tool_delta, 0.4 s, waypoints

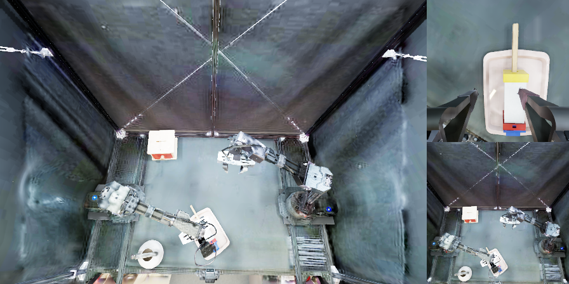R 103 834 268, -2 97 -24, -99 2 15, 45. L -69 1039 54, -9 99 8, 84 3 54, 57. Camera 1144, 2 90 44, 100 -2 0

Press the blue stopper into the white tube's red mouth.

R500500500500500500501 L549451500500499500501
